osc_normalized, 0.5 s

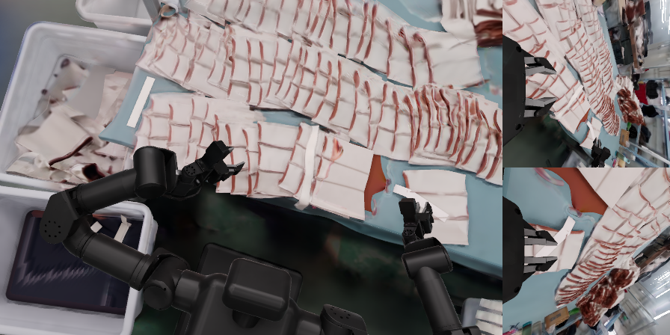R 483 -500 145, 76 -28 -59, 20 -76 62, 24. L 398 169 358, 62 -45 -65, -59 -81 1, 49. Camera 151 39 1454, 21 6 -98, 31 -95 0

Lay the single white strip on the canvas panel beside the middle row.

[-0.108, -0.276, -0.134, 0.440, -0.038, -0.300, 0.57, 0.000, 0.000, 0.000, 0.000, 0.000, 0.000, 0.07]
